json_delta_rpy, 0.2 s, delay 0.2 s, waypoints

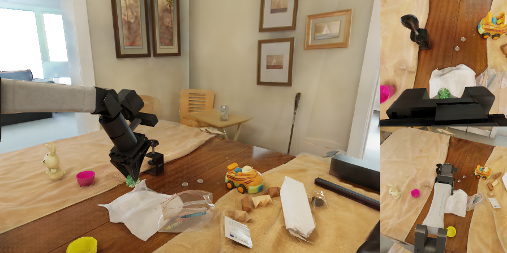R 503 150 89, 47 14 -87, 29 -96 0, 26. Camera 202 -449 424, 63 72 -28, 75 -66 0

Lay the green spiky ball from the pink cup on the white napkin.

{"arm": {"position": {"x": 10.1, "y": -39.4, "z": -9.7}, "rotation": {"roll": 0.2, "pitch": -0.9, "yaw": -4.2}, "grip": 0.27}}
